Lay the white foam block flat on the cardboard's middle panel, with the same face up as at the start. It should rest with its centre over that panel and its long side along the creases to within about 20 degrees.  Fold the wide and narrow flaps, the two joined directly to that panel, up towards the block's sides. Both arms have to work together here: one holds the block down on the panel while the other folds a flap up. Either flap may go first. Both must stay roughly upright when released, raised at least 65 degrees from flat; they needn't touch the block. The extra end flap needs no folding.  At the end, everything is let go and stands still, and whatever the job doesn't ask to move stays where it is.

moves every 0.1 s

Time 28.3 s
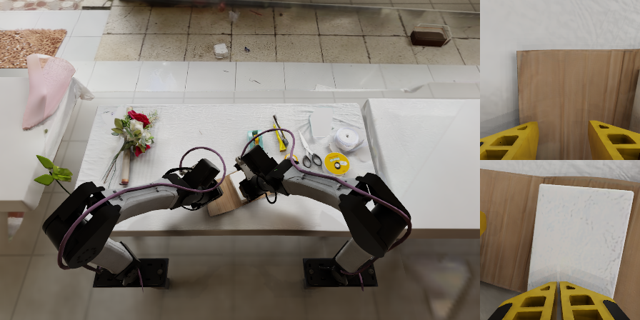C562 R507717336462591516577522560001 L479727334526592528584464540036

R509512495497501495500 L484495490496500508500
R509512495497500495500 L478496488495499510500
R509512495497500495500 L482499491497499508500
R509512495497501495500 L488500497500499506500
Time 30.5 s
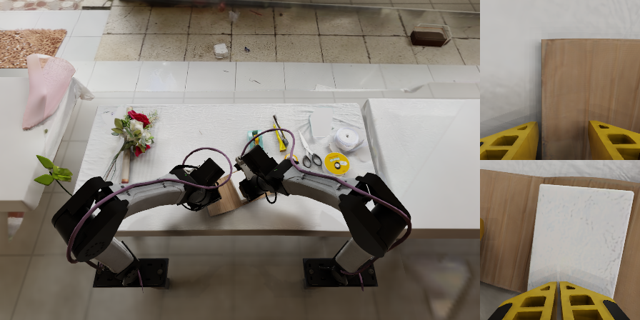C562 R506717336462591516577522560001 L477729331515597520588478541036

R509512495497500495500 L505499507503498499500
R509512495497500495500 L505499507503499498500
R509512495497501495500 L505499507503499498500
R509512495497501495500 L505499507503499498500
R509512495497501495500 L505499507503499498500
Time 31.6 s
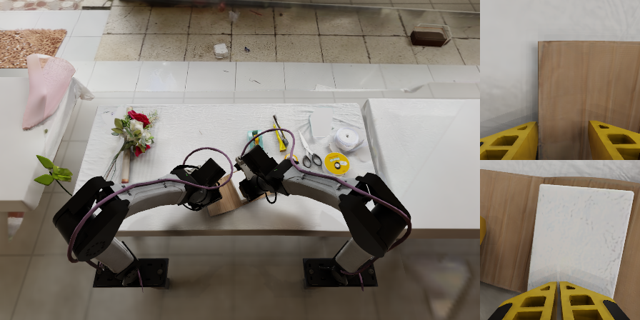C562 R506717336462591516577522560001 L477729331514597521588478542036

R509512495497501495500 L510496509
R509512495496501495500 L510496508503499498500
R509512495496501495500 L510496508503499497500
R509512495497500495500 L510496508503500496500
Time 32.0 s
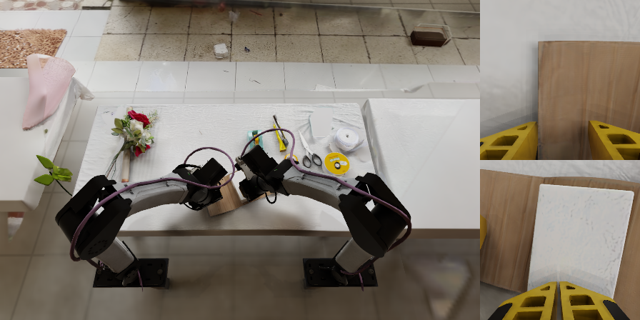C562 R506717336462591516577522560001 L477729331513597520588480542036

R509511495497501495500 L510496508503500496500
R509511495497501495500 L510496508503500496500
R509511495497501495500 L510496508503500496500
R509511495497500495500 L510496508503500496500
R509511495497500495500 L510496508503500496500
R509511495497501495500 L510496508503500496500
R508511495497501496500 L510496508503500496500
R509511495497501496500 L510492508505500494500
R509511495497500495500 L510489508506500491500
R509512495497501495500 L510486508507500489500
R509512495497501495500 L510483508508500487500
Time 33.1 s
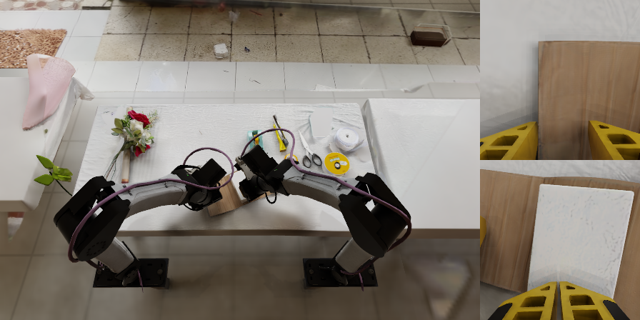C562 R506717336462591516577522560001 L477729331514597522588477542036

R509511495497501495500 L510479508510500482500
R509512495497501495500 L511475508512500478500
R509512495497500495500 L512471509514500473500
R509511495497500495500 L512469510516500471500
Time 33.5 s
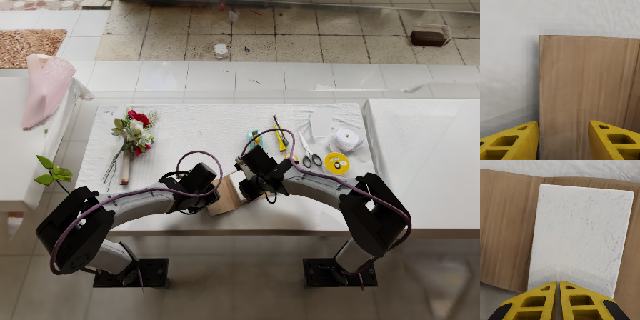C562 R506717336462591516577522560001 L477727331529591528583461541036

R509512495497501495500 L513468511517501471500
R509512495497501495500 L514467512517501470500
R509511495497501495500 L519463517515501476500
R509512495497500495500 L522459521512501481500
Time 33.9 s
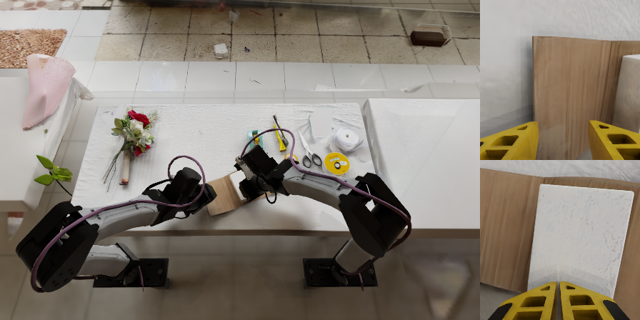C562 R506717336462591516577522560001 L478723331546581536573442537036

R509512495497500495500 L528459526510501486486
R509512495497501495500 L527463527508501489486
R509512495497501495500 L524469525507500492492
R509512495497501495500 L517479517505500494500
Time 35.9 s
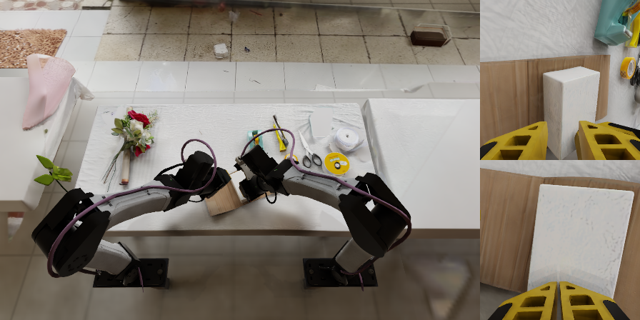C562 R506717336462591516577522560001 L491713342554574541566433533023

R509511495497500495500 L501492502
R509511495497500495500 L501494502
R509511495497501495500 L501496501
R509511495497501495500
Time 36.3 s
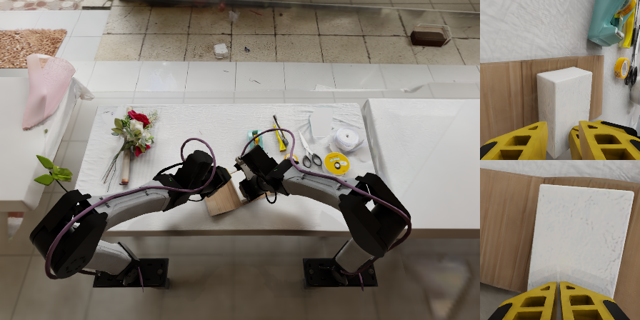C562 R506717336462591516577522560001 L492712342555573542566432532023

R509511495497501495500
R509511495497500495500
R509511495497500495500 L492502495499500503500
R509511495497501495500 L485505489497500505500
R509511495497501496500 L469510478494500511510
R509511495497501495500 L455519467490500518510
R509511495497500495500 L450531463488500521510
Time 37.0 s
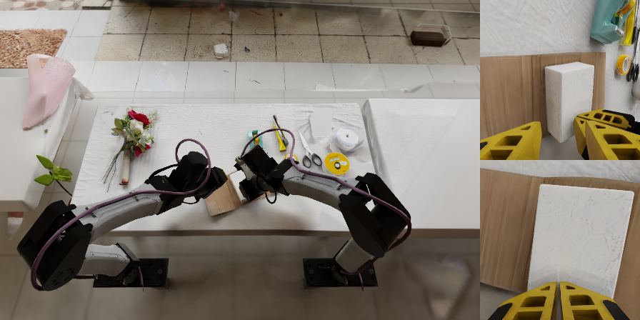C562 R506717336462591516577522560001 L487709338552575541569435532033

R509512495497500495500 L450540464487500522500
R509511495497501495500 L460548472488500519500
R509511495497501495500 L468551480490500515500
R509511495497501495500 L478543487493500511500
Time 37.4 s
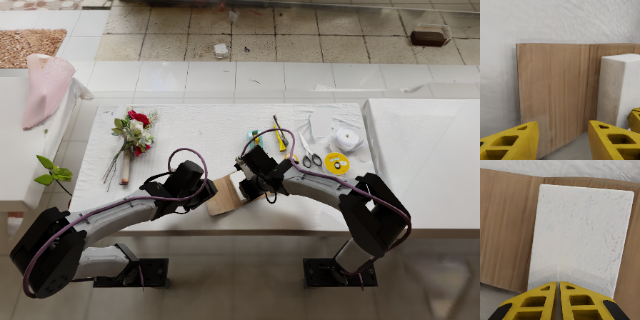C562 R506717336462591516577522560001 L477718331540585535577448537036

R509511495497500495500 L484536492494500508500
R509511495497500495500 L489526496497500505500
R509511495497501495500 L492522498498500503500
R509511495497501495500 L492521498498500503500
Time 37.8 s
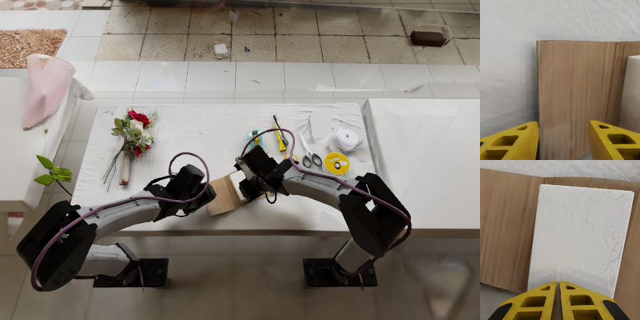C562 R506717336462591516577522560001 L476724331538586533579451537036

R509511495497501495500 L493521498497500504500
R509511495497500495500 L496518499497500504500
R509511495497500495500 L499515500497500504500
R509511495497501495500 L501512501498500503500
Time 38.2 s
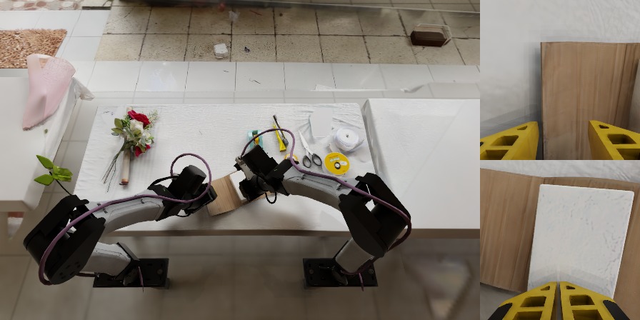C562 R506717336462591516577522560001 L477726331537587533579452538036

R509511495497501495500 L503508503498499503500
R509511495497501495500 L504505504
R509511495497500495500 L505505502
R509511495497500495500 L507502503
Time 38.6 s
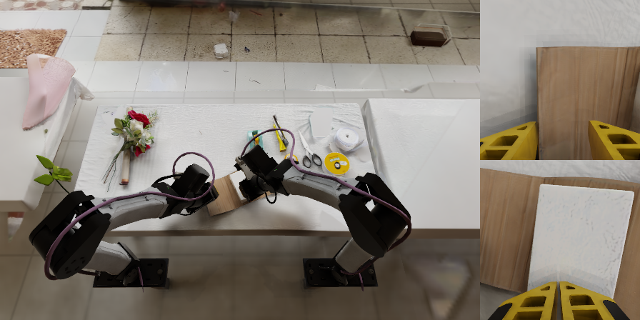C562 R506717336462591516577522560001 L477727332534588532580454539036

R509511495497501495500 L509499504
R509511495497501495500 L511497505
R509511495497501495500 L513496506
R509511495497500495500 L513496506501501497500
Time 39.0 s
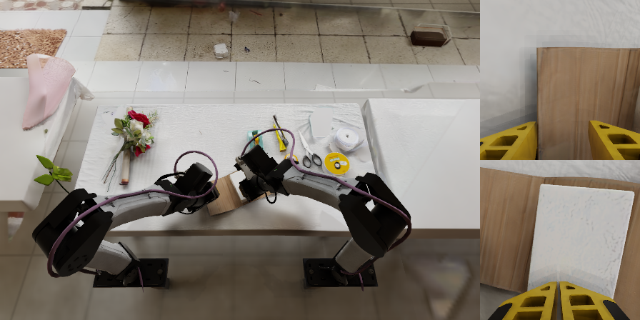C562 R506717336462591516577522560001 L477727333531590532581458540037

R509511495497500495500 L513497505501501496500
R509511495497500495500 L512497505501501496500
R508511495497501496500 L512497505501501496500
R509511495497501496500 L512497505501501495500
R509511495497501495500 L512497505501501495500
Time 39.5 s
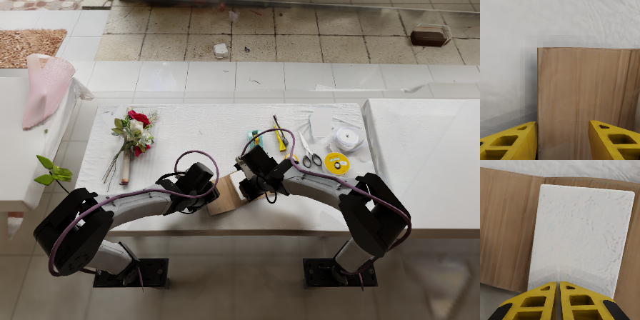C562 R507717336462591516577522560001 L477727333530590531582459540037

R509512494497500495500 L512497505501501495500
R509512494496500495500 L512495505502501495500
R509511494497500495500 L511494505502501495500
R509511494497500495500 L511493505502501495500
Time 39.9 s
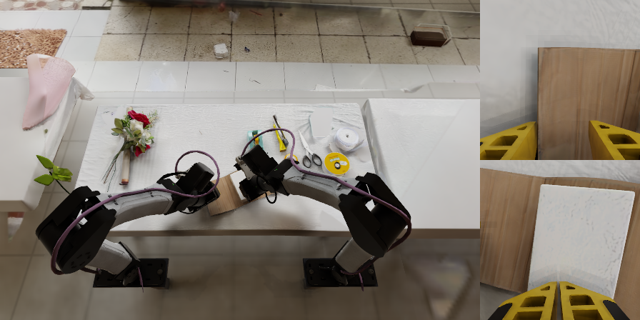C562 R507717336462591516577522559001 L478728333530590531582459541037

R508511495497500496500 L511493505502501495500
R508511494497500496500 L510494504502501495500
R508511494497500496500 L510494504502501495500
R508511494496500495500 L510494504502501495500
R508512493496500495500 L509492504504501492500
R508511493496500495500 L509489503505502490500
R507511494497500496500 L509486503507502487500
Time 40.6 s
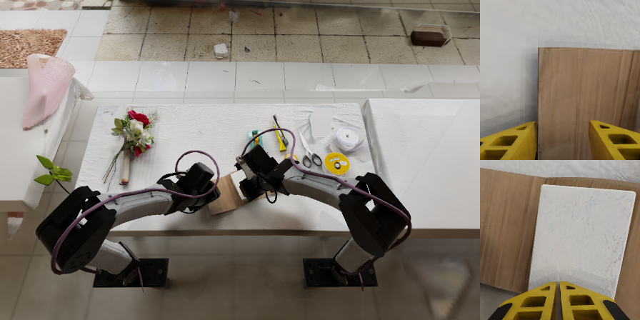C562 R507717336462591516578522559001 L478727333531589532581457540037

R507511494497500496500 L509483503508502484500
R507511494497500496500 L510480503509502481500
R508511493496500496500 L506481503509501481500
R508512493496500495500 L495490497505499488500
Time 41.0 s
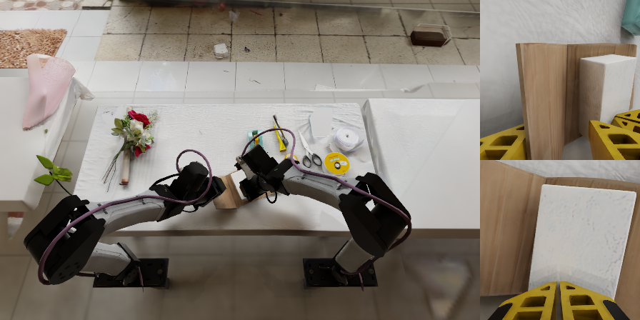C562 R507717336462591516578521559001 L486718336553575540569435531037

R508511493496500495500 L488498494502498493500
R508511493496500496500 L489497499499497498500
R507511493497500496500 L491496503497497502500
R507511493497500496500 L493499507496497504486
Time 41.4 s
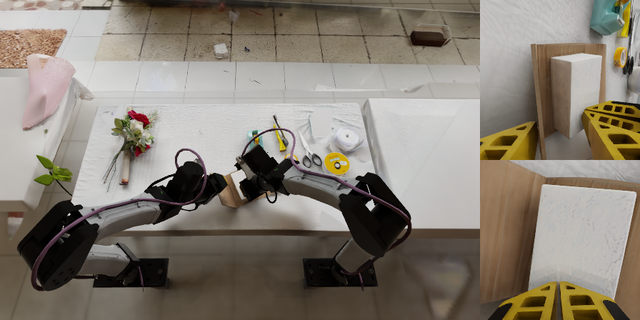C562 R507717336462591516578521559001 L490712338561567543562426527034

R507511493496500496500 L494501509495497506486
R508511493496500495500 L491512506493497508492
R508511493496500495500 L489522501491496510500
R507511493496500496500 L486525497490496511500
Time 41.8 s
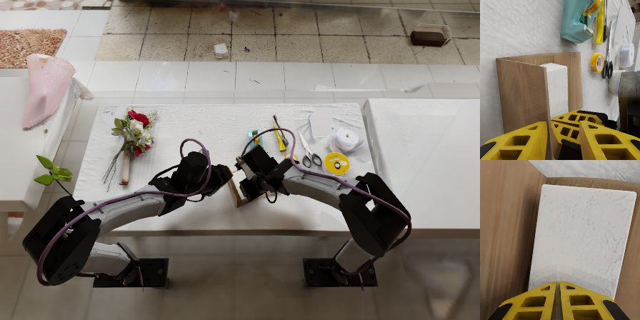C562 R507717336462591516578522559001 L495706343563563545560424525023

R507511493497500496500 L486525496491496511500
R507511493497500496500 L485524497492496511500
R507511493496500496500 L486524496492496510500
R508511493496500495505 L486524495492497511500
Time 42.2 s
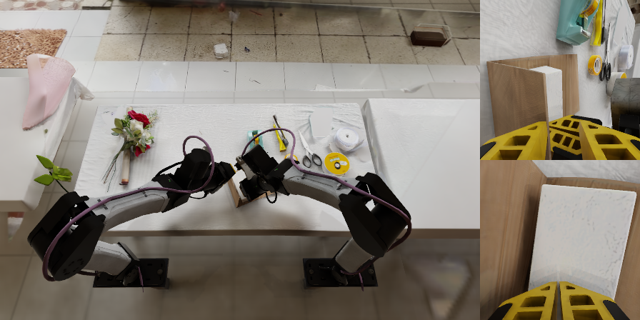C562 R507717336462591516578522559001 L497705344563564545559424526023

R508512493496500495505 L485525495492497511500
R507511493496500496500 L483525494492497511500
R507511493497500496500 L481527492492497511500
R507511493497499496500 L480527491492497511500
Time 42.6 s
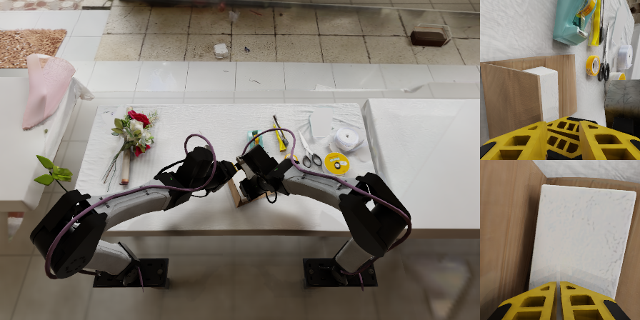C562 R507717336462591516578522559002 L498705345563564544559424526023

R507511493497499495500 L480527491492497511500
R508512493497499495500 L480527491492497511500
R508512493497499495500 L480527491492497511500
R507511493497499495500 L480526492492497511500
R508511493497499495500 L481526491492497511500
R508511493497499495500 L482526491493497510500
R507511493497499496500 L484525490493498510500
R507511493497499496500 L485521491494498508500
R507511493497499495500 L486518491495498507500
R508511493497499495500 L487514492496499505500
R508511493497499495500 L488511493497499504500
R507511493497499496500 L489507493498499503500
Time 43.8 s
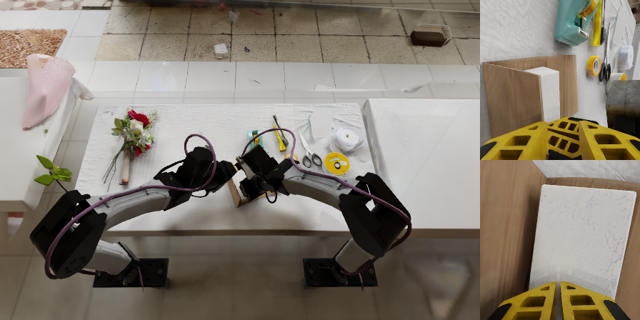C562 R507717336462591516578522559002 L497705345562564544560424526023

R507511493497499496500 L490504494499500501500
R507511493497499495500 L490498494
R508511493497499495500 L490493494499501500500
R508511493497499495500 L490487494
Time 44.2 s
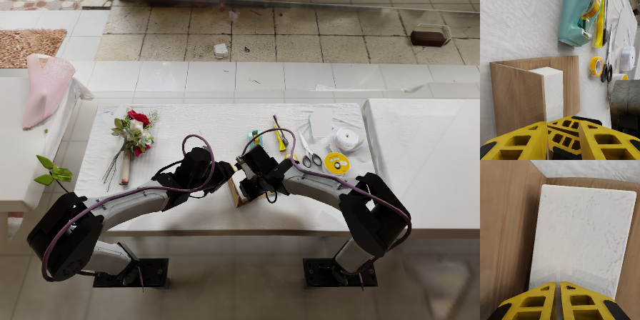C562 R507717336462591516578522559002 L495705344561565545560425527023

R507511493497499496500 L491481494
R507511493497499496500 L495481495
R507511493497499495500 L499482497502502497500
R508511493497499495500 L502484500502502497500
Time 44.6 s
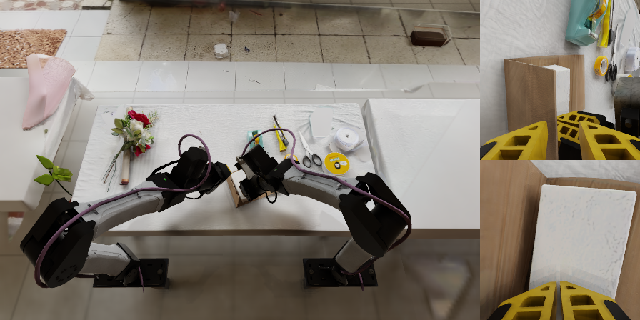C562 R507717336462591516578522559002 L493704343559568544562427529023

R508511493497499495500 L503485501503502497500
R507511493497499496500 L503484501503502496500
R507511493497499496500 L503483502503502496500
R507511493497499495500 L503484502503502496500
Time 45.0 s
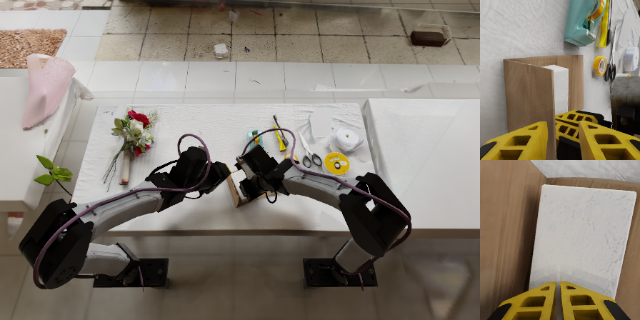C562 R507717336462591516578522559002 L493703343560567544561426528023

R508511493497499495500 L503488501502501497500
R508511493497499495500 L503495499
R507511493497499496500 L502499499
R507511493497499496500
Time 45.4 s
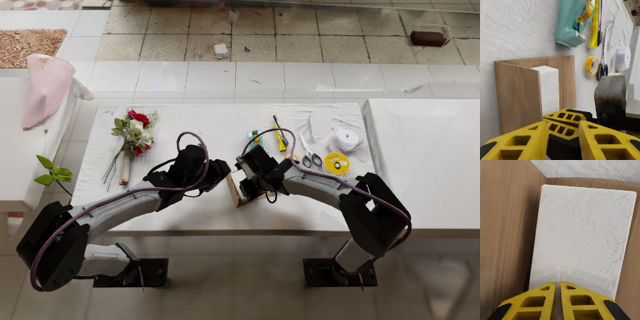C562 R507717336462591516578522559002 L493700343562565545560425527023

R507511493497499495500
R508512493497499495500
R508511493497499495500
R504505496498500497500
R501499499499500498500
R500487500499500499500
R499476501500500500500
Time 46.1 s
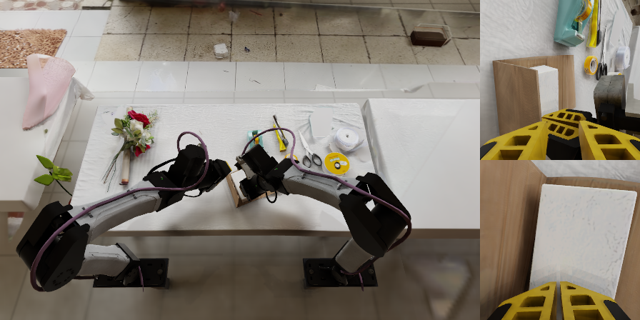C562 R507717336463592515578522558002 L493700343562565545560424527023

R515469513496503499515
R530462525494506499515
R543462539491509499527 L502501500500499505500
R548468540488508498519 L505500499501497510500
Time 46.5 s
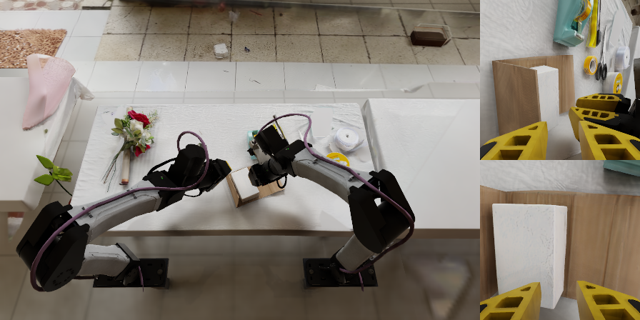C562 R519709346469594513585522547030 L494699344561565545560425526023

R543493531488504498510 L509500499502495521488
R538517522488501498500 L511505497502492531487
R525531509490498499500 L510512497502488540489
R512530506494497502500 L505517496502485546500
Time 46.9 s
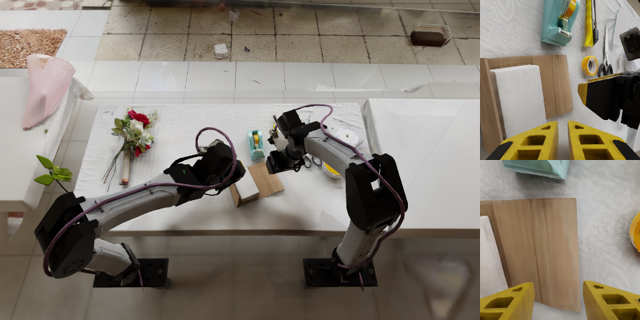C562 R533715354474597502590524537035 L504695343545574550575438524005

R500522504499496504500 L500522496502483551500
R494517505503496505500 L495522495503482553500
R491509507504497505500 L489523494504482554500
R491504508505497505500 L484522493505483554500
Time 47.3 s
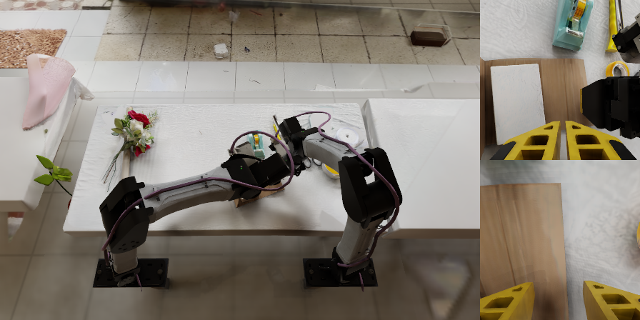C562 R534723353474597499589524538035 L515699342507582556590471531004

R491502508504498505500 L472536492505486545500
R492502507504498505500 L464548491504490536500
R492503506503498504500 L459548492503493527500
R493504505503498504500 L469542496503496519500
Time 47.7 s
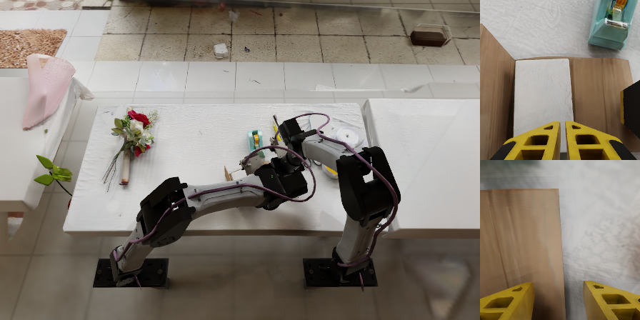C562 R534725353474596500589525538035 L511711340480579558592495539004

R493501505503498504500 L479532498503498513500
R493501505503498504500 L485525499503499509500
R493501505502498504500 L488522498502499508500
R494501504502498503500 L489522497500500508500
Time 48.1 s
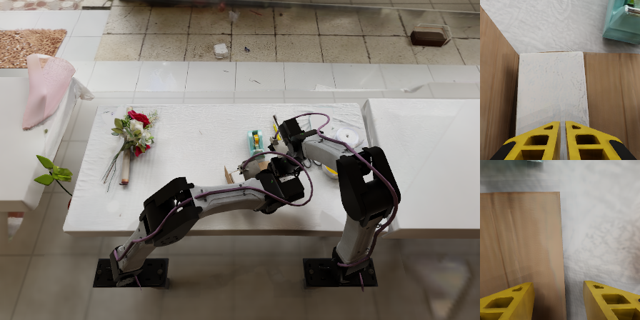C562 R534725353473596500589525538035 L509717340478578558591496540004

R494501504502498503500 L488526493497500508500
R495501503502498503500 L487529489494500508500
R495501503502498502500 L486525489494500508500
R495501503501498502500 L487520490495500508500
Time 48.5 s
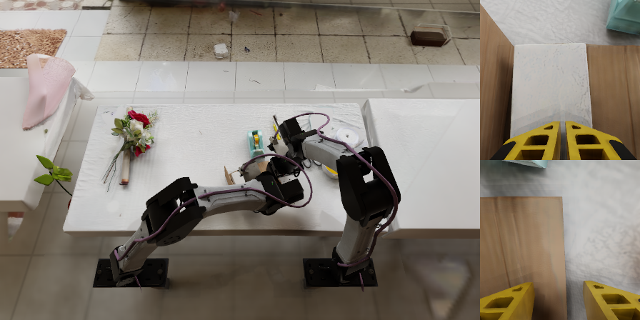C562 R533725354472596501588526539035 L509720340478579557591497540004

R496501502 L486518491496500508500
R496501502 L486517491496500509500
R496501502 L486517491496500509500
R497501501 L486517491496500509500
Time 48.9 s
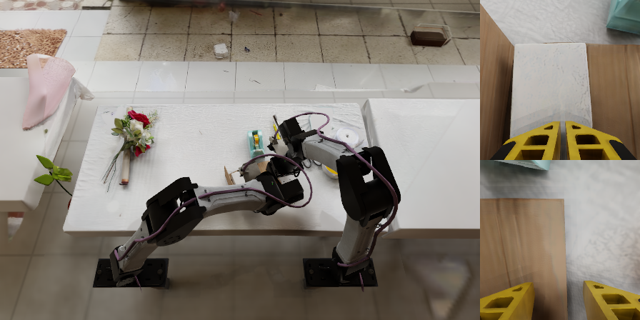C562 R533725354471596501588526540035 L509720340478579557591497541004

R497501501 L486516491496500508500
R497501501 L486516491496501508500
R498502501 L487515492495500508500
R498502501 L487515492494500507500
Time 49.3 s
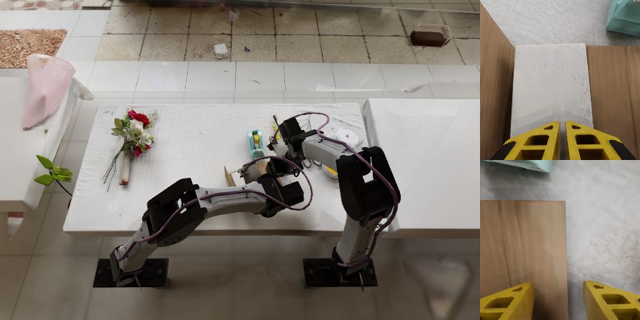C562 R533725354471596502588526540035 L509720340477577559592497540004

R498501501 L487515492494500507500
R498502500 L487515492494500507500
R495501499 L487515492494500507500
R492500497 L487515492494500507500
R489500496 L487515492494500507500
R487500495 L487515492493500507500
R486500494 L487515492493500507500
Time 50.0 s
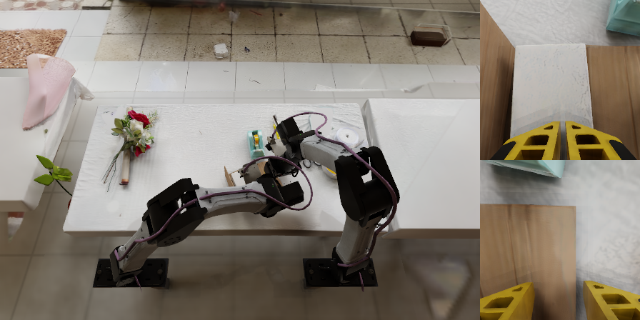C562 R531725354470595502587526541035 L509720340477577559592497540004

R488499493 L487515492493500507500
R493500494 L487515492494500507500
R494499494 L487515493494500507500
R494499494 L487514492494500507500
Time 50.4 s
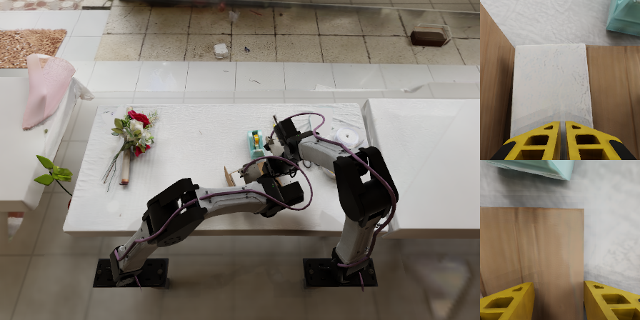C562 R530725354471596503588526540035 L509720340477577559592497540004

R494499494 L487515492494500507500
R494500494 L487515492494500507500
R494499494 L487515492493500507500
R494499494 L487515492493500507500
R494500494 L487515492493500507500
R494499494 L487515492494500507500
R494499494 L487515492494500507500
R494497494498500503500 L487515492494500507500
R494494494497500505500 L487515492494500507500
R493492494495500507500 L487515492493500507500
R493489495494499509500 L487515492493500507500
R492487494493499512500 L487515492493500507500
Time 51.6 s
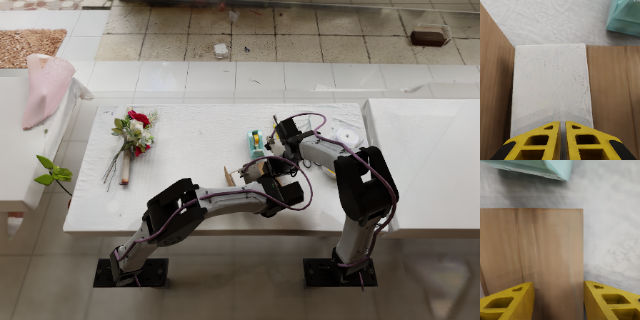C562 R530725354468595502587529539035 L509720340477577559592497540004

R491484495493499514500 L487515492494500507500
R491481495491498518500 L487515493494500507500
R490477495490498521500 L487514492494500507500
R489474494488498525500 L487515492494500507500
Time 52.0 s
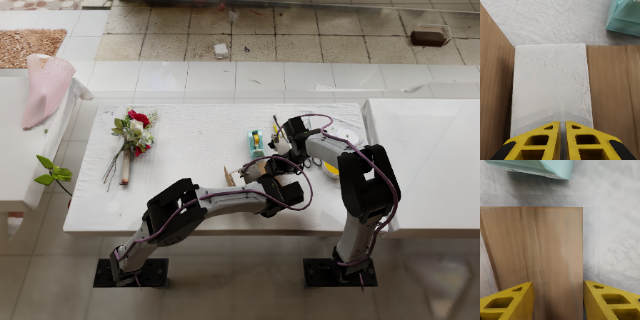C562 R530723354455589496583543536035 L509720340477577559592497540004

R488471495488498526500 L487515492494500507500
R487469494489497526500 L487515492493500506500
R486468494490497525500 L487515492493500507500
R480463493493497520500 L487515492493500507500
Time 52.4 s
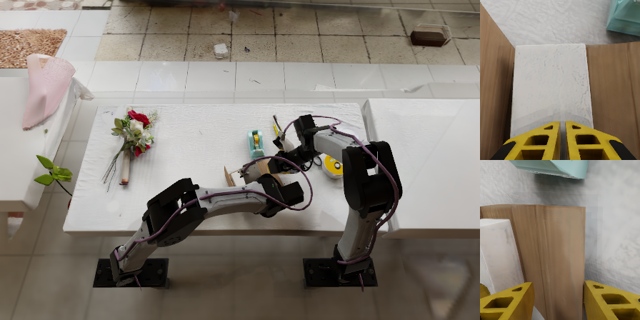C562 R530720354438578488572562530035 L509720340477577559592497540004

R476460494495498514500 L487514492494500507500
R471460494498498509487 L487514493494500507500
R468461494499499507487 L487514493494500507500
R471465493500499505492 L487515492494500507500
